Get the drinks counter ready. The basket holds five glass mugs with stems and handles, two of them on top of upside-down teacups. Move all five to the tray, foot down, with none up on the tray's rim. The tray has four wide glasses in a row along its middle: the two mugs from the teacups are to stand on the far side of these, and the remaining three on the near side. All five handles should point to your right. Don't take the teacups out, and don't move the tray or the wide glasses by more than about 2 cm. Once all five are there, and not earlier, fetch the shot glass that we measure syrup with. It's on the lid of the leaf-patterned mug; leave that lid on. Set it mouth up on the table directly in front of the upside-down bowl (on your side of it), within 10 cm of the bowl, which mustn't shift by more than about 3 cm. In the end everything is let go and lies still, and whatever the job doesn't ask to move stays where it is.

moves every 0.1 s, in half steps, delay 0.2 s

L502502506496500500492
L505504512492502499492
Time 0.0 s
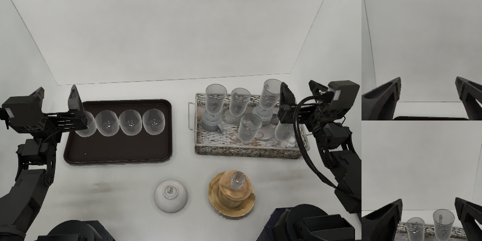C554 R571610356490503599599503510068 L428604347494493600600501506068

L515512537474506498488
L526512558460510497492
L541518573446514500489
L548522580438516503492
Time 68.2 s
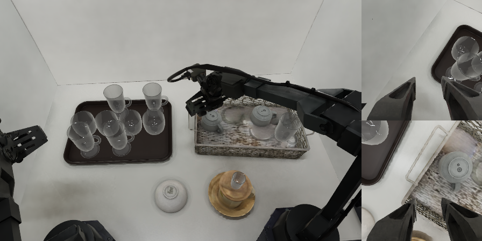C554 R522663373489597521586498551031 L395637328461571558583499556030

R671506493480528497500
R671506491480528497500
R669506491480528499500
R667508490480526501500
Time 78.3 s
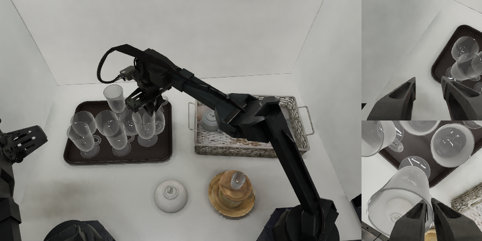C554 R475661369496600493569508572003 L395637328461571558583499556030

R511582511
R511564509
R510550505
R510530503
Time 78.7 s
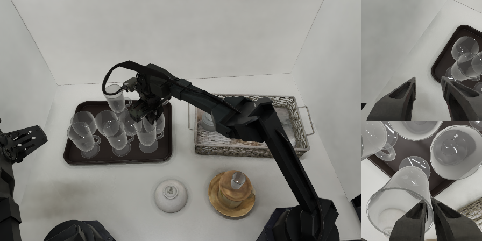C554 R475674370496600493568508573003 L395637328461571558583499556030

R510520501
R510514501
R510512501
R512512501
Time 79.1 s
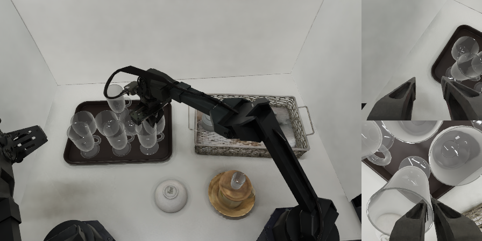C554 R475678370496600493569508572003 L395637328461571558583499556030

R510508503
R506504502
R504502500
hold
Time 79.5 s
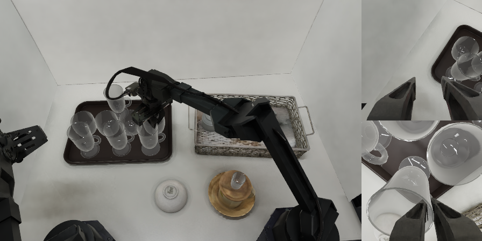C554 R476679370497600492569508572003 L395637328461571558583499556030

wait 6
R498500500
R500502500
R500502500500500500529
R500502500500500500529
R500502500500500498520
hold
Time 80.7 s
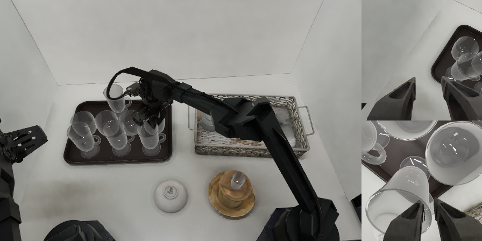C554 R476680370497600492569508572019 L395637328461571558583499556030

hold
hold
hold
R498488500
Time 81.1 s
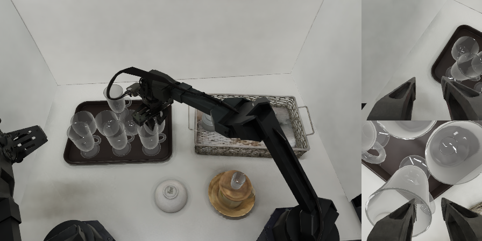C554 R477680370498600491569508572031 L395637328461571558583499556030

R500476502
R500454500
R498436500
R511432493
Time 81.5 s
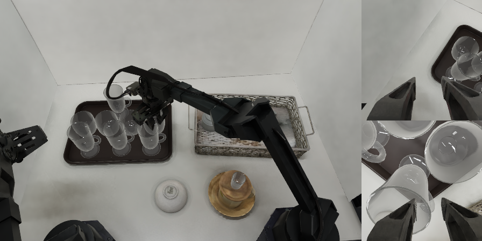C554 R477678370499600491569507572031 L395637328461571558583499556030

R521430484
R555444456506502502506
R583460432504502500506
R607470416506504500510
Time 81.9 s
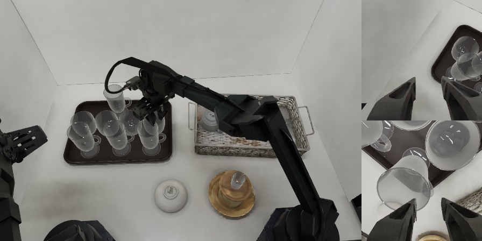C554 R480670368499600491569507572032 L395637328461571558583499556030

R619476407504504498507
R624478403506502498509
R628482401504502498506
R628486401504502498509
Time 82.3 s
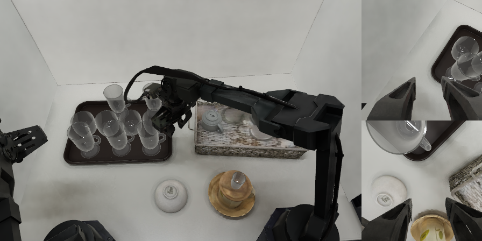C554 R497664353499600494569505572043 L395637328461571558583499556030

R630488401502504496507
R630492403502504496510
R630494401502502496507
R617496410
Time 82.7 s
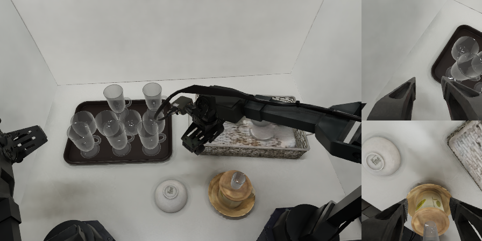C554 R518660336500600497569503572055 L395637328461571558583499556030

R606500420500502494500
R576504444498502494500
R551508464498502494500
R530512480496502494500
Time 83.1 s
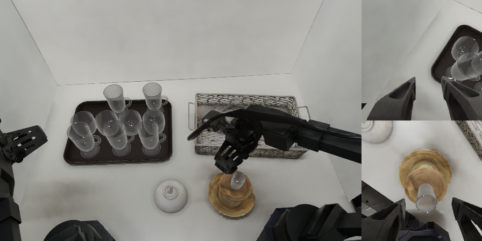C554 R536656322499600500570500572059 L395637328461571558583499556030

R517514489496502496500
R511514493494502496500
R508514495496502496500
R508516497494502496500
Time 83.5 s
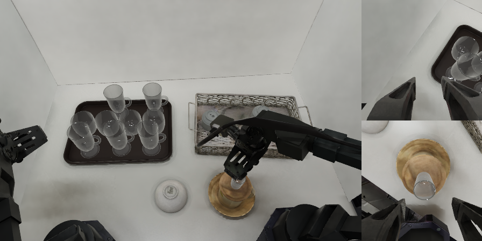C554 R540656319500600501570500572059 L395637328461571558583499556030

R508514497496502496500
R506512496
R504508498
R502506498
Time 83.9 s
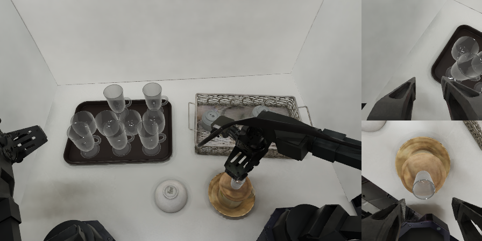C554 R541657318501600500570500571059 L395637328461571558583499556030

hold
hold
hold
hold
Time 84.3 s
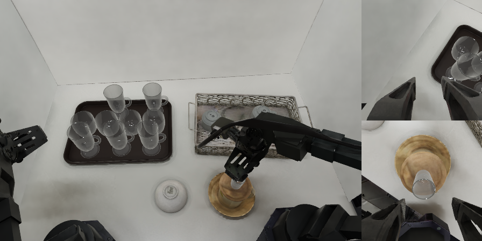C554 R541658318502600499570500571059 L395637328461571558583499556030

R496518498
R494538498
R494558496
R494570496
R494564496
R494554498
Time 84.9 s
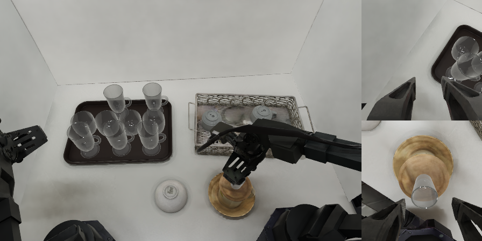C554 R541665318502600499571500570059 L395637328461571558583499556030

R496532496
R498512496
R498502496
hold
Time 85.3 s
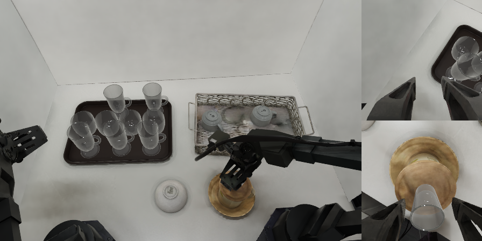C554 R541673318502600499571500570059 L395637328461571558583499556030

hold
hold
hold
hold
hold
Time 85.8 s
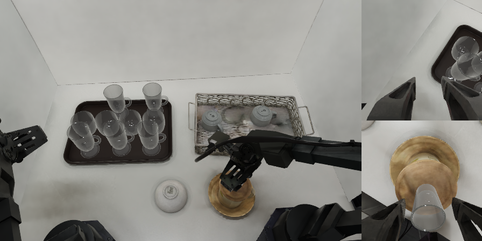C554 R541673317502600499571499571059 L395637328461571558583499556030

hold
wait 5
R500500500498500500460
R500500502500500500460
R500500500500500500460
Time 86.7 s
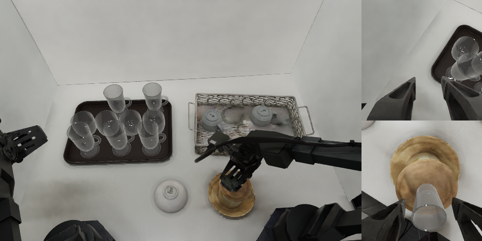C554 R541673317502600499571499571053 L395637328461571558583499556030

R500500500500500500469
R500500500500500500469
R500500502500500500469
R498486502
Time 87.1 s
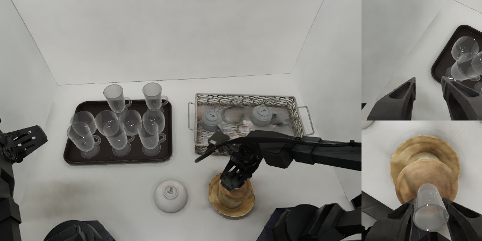C554 R541673317502600499571499571033 L395637328461571558583499556030

R500472502
R498452502
R494438506
R494454506
R494476506
